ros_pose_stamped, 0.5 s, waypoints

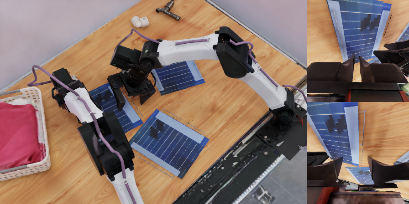R 398 31 30, 26 26 -93, -18 -93 -31, 87. L 419 152 45, 18 -39 -90, -17 -91 37, 16. Camera -190 460 1186, 39 -36 -85, -68 -74 0
right_pose: {position: {x: 0.3979, y: 0.0313, z: 0.0302}, orientation: {x: -0.976, y: 0.110, z: -0.118, w: 0.144}}
right_gripper: {position: 0.0875}
left_pose: {position: {x: 0.4191, y: 0.1524, z: 0.0446}, orientation: {x: 0.973, y: -0.067, z: 0.105, w: 0.195}}
left_gripper: {position: 0.0159}

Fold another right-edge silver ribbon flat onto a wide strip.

right_pose: {position: {x: 0.4017, y: 0.0335, z: 0.0458}, orientation: {x: -0.972, y: 0.114, z: -0.132, w: 0.161}}
right_gripper: {position: 0.0880}
left_pose: {position: {x: 0.4218, y: 0.1525, z: 0.0368}, orientation: {x: 0.974, y: -0.064, z: 0.103, w: 0.193}}
left_gripper: {position: 0.0152}
